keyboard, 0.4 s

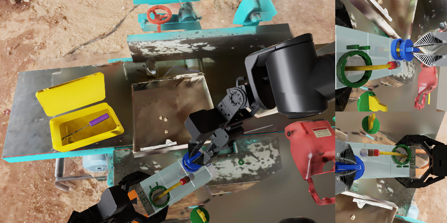R 71 644 213, -37 90 -22, -51 0 86, 11. L -14 725 146, 75 50 44, 51 0 -86, 86. Camera 757, 0 88 48, 100 0 0

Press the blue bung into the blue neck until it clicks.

R> a1 f8 x11 L> x40
